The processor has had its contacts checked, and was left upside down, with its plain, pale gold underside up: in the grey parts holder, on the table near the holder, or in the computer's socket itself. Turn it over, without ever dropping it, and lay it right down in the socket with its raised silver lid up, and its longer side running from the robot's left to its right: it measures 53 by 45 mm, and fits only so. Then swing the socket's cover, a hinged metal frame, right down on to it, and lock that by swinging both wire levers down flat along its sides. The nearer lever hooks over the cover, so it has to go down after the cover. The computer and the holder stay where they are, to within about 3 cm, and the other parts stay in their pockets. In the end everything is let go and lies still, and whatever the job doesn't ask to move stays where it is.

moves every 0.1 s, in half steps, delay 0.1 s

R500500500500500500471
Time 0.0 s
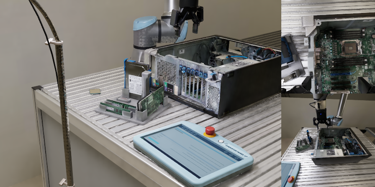C521 R549581609499600505581498558087

R497502500500500500471
R497502500500500500472
R500500500500500500489
R500498500
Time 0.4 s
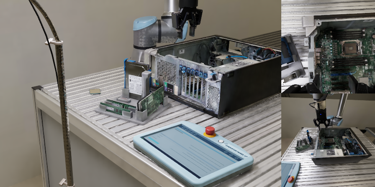C521 R548581609499600505581498558058

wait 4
R485504497500502500500
R445516491498508499500
R392534487498518499500
R346550489498526499500
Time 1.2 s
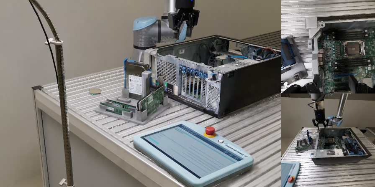C521 R543582608499600505583498555058

R322558502497530500500
R320560520496530499500
R337554534496528499500
R370546536497522500500
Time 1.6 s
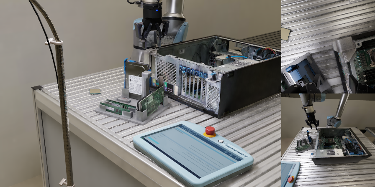C521 R511592609500600503592499539058

R417530527499514502500
R464514514500506500500
R492504504
hold
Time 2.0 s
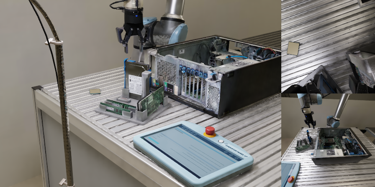C521 R497597613500600502595500531058

hold
hold
R480514493500502500500
R432552482500508500500
R370602477498512499500
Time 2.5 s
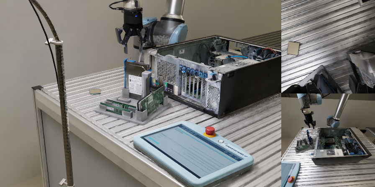C521 R495599612500600502595500531058

R327640488498516499500
R321652511498518499500
R347636529500516500500
R399594532500512500500
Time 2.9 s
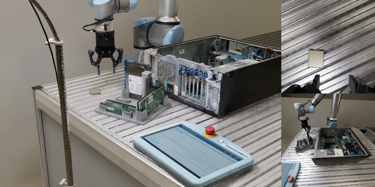C521 R466622611500600500598500521058

R455544519
R490512508
hold
hold
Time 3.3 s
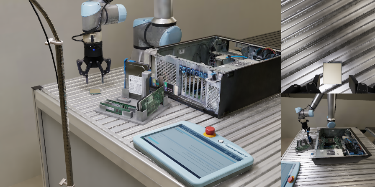C521 R456631614500600500599500517058

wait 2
R498506499
R498514499
R498518499
R500516500
R497514500
R499514502
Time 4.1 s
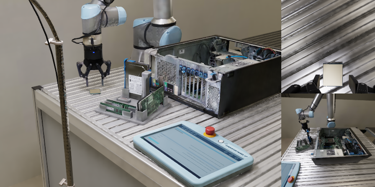C521 R456634614500600500599500517058

R499512502
R500510500
R498508499
R500510500
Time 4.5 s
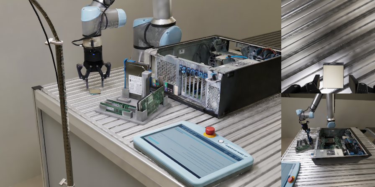C521 R456636614500600500598500517058

R500508500
R500508500
R500506500
R500506500
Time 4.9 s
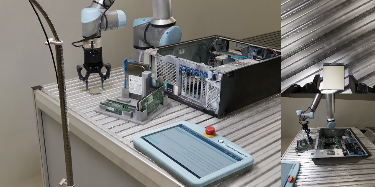C521 R456637614500600500598500517058

R500506500
R500506500
R500508500
R500508500
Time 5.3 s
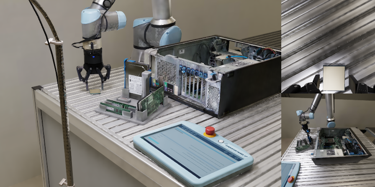C521 R456638614500600500598500517058

R500506500
R500506500
R500506500
R500506500
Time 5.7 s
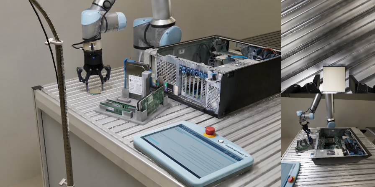C521 R456639614500600500598500517058

R500504500
hold
hold
hold
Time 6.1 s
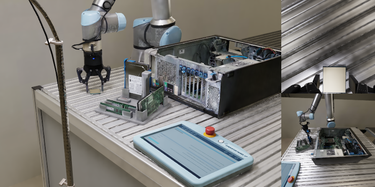C521 R456640614500600500599500517058

hold
R500502500500500500472
R500502500500500500472
R500500500500500500474
R500500500500500500486
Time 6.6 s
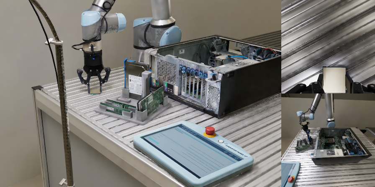C521 R456640614500600500599500517045

R500500500500500500486
R500500500500500500486
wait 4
R500496500
R500492500
R500482500
R498472499
R497478498
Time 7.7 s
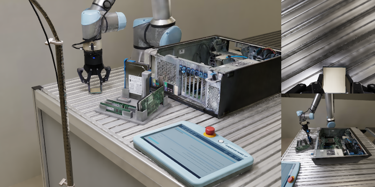C521 R456639615501600501599499517045

R497488498
hold
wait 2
R501496498498498499490
R510488500498494496490
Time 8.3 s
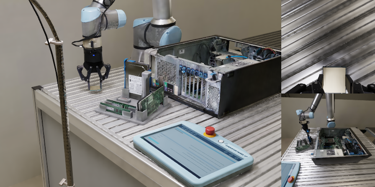C521 R456636614500600501599500517045

R524478497499490492490
R538466498499486484490
R549454496498480479490
R562442499497476476490
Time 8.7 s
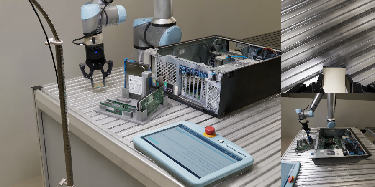C521 R461632614507600500597493524045

R570430501496474475490
R583420504492474473490
R590412507490474469490
R597406512490474469490
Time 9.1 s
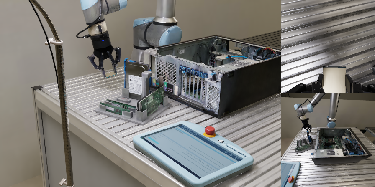C521 R475619615524597500589478540045

R598400513487474469490
R601398517486476471490
R599400519486478471490
R595404521487480474490
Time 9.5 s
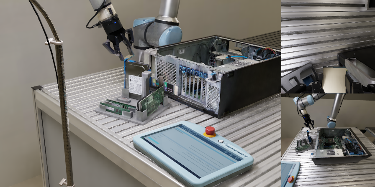C521 R493601618543590498576465555045

R588412521487482476490
R579420519488486479490
R566434517490490483490
R551450514492494487490
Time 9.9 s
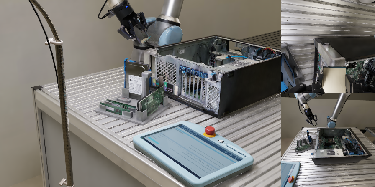C521 R507587621555583497564459565045

R531470507493496493490
R513486502
R503496500
hold
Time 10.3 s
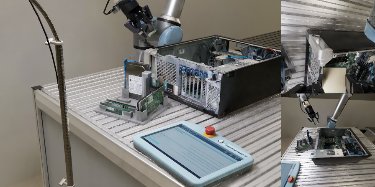C521 R514581623560580496560458569045

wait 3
R500498497501498498490
R504490491499490494490
R509476477496480488490
R515464464493470483490
R520458451492462477490
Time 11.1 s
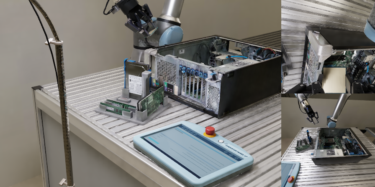C521 R515579622563578498555457572045

R525456440489456470490
R533456425488450465490
R540458416486448461490
R550466405484446457490
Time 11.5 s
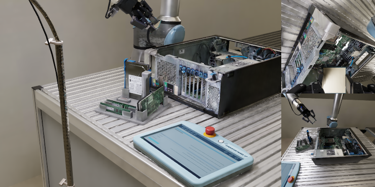C521 R520570609576563515520456587045

R560478398485450452490
R572492391486452451490
R582508391487454449490
R592522394490458449490
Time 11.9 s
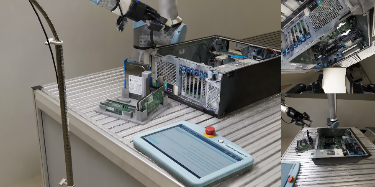C521 R532566590584541535479465591045

R603538402490462449490
R612550410492468453490
R616560425492474455490
R615564437497478459490
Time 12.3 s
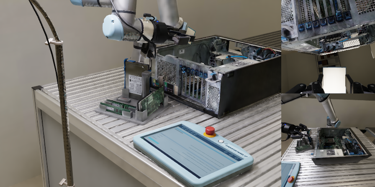C521 R551572573583518553450482585045

R609566452498482464490
R599562464499486470490
R582556477499490477490
R564544486500494483490
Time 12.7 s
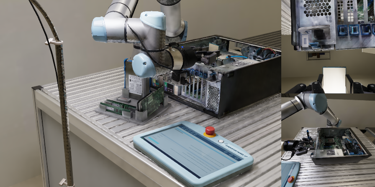C521 R570584564579501562438496579045

R539528493500496490490
R518512498
R504504501
hold
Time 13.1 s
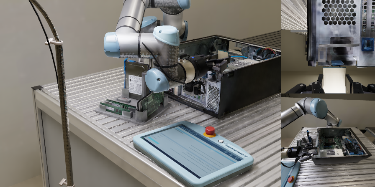C521 R576588563577496563437500577045

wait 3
R500506500
R500508500
R500510500
R500508500
R500508500
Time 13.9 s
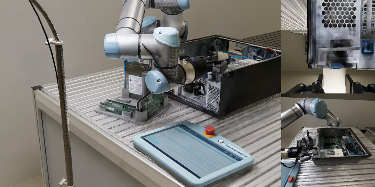C521 R576589563577496563437500577045

R502508501
R502506501
R500506500
R500506500
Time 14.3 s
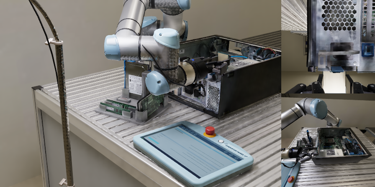C521 R577590563577496564436500577045

R500508500
R500506500
R500506500
R500506500
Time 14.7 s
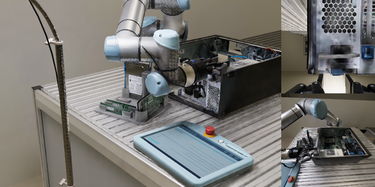C521 R577591563577496564436500577045

R500506500
R500504500
R500504500
R500506500
R500506500
R500506500
R500504500
R500504500500500500518
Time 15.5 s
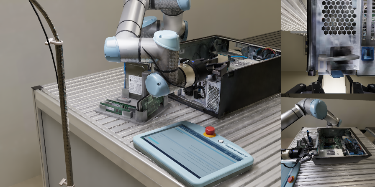C521 R577591563577496564436500577045

R500504500500500500518
R500504500500500500518
R500502500501500498509
hold
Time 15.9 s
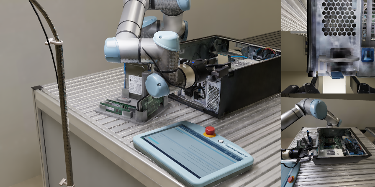C521 R577592563577496564436500577063

hold
hold
hold
R495492497490500515500
R492486494479500527500
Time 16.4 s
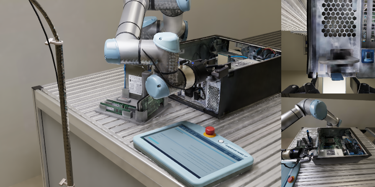C521 R577592563577496564436500577063

R492478494470500535500
R493480495471500534500
R496482499471500534500
R497484500473500535500
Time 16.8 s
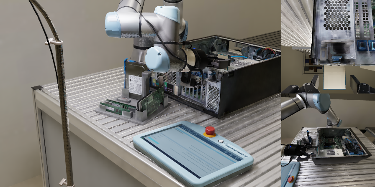C521 R575590561575523562436500577063

R499484502471500534500
R500486500473500535500
R500486503471500534500
R500486503472500536500
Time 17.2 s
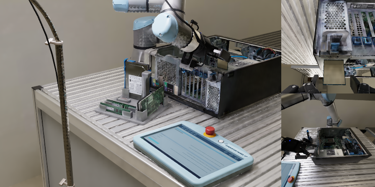C521 R575587561567549555437500577063

R500486503470500535500
R502488501471500534500
R502490504471500534500
R502492504473500535500
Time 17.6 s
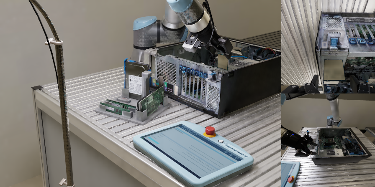C521 R575585561554572544437500577063

R504492505473500535500
R502494504471500534500
R504494505471500534500
R504496505470500535500
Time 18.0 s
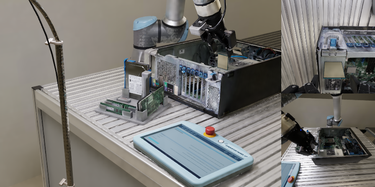C521 R576584562536589529437500577063

R505498506473500535500
R504498508471500534500
R505498506473500535500
R505498506470500535500
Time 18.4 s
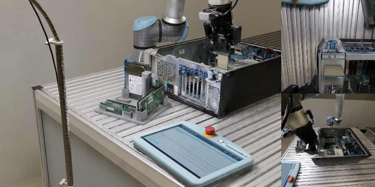C521 R576584562515598512437500577063

R505500506472500536500
R504500508471500534500
R505498506471500534500
R505498506471500534500
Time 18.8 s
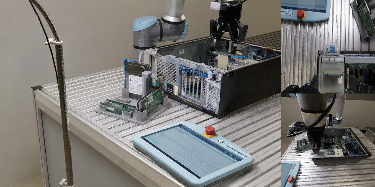C521 R577584563492600494437500577063

R505498506473500535500
R505500506473500535500
R505500506471500534500
R505504506470500535500
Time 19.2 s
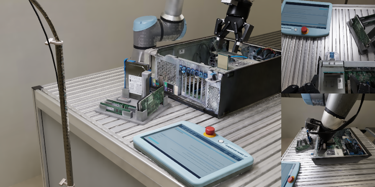C521 R579583564471593476437500577063

R505504506472500536500
R507506507473500535500
R507508507473500535500
R507510507473500535500
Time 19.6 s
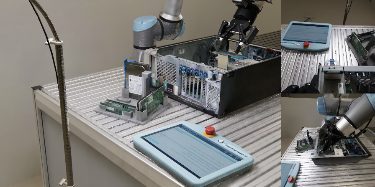C521 R580583565452578460437500577063

R505510506475500532500
R505512506479500527500
R504512505481500523500
R504512505485500521500
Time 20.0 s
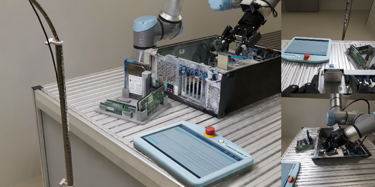C521 R581585566439561449437500577063

R502510504488500516500
R502510504491500513500
R502510504492500511500
R502510504492500511500
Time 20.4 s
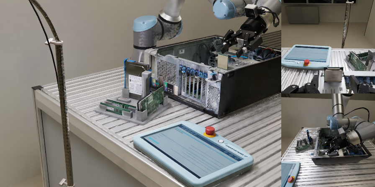C521 R582586567433550445437500578063

R502508504493500510500
R500506503495500507500
R500506503495500507500
R500508503495500507500
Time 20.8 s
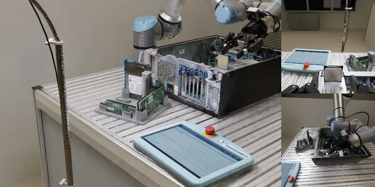C521 R582587567430544443437500578063

R502508501494500508500
R502506501495500507500
R500506503494500508500
R500508503494500508500
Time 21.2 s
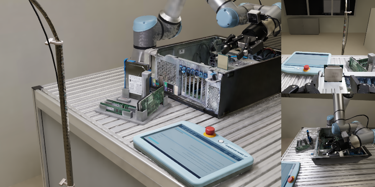C521 R582588567429539442437501578063

R500508503496500509500
R500508503497500508500
R502506504495500507500
R502506501494500508500
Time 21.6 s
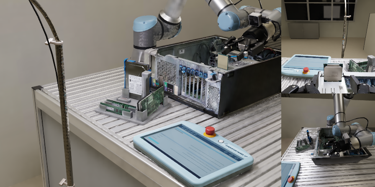C521 R583588568427533440437500578063

R500506503497500505500
R499504502
hold
hold
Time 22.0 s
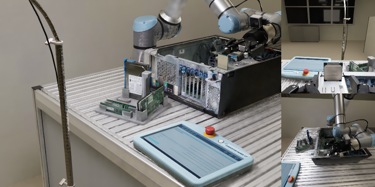C521 R583589568426530440437500578063

hold
R495502497500500500492
R490504493500500500492
R487504491500500500492
R487506491
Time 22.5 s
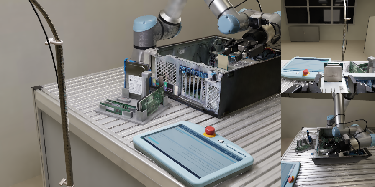C521 R582589567426530440437501578055

R490508490
R490508490
R492506494
R492504494
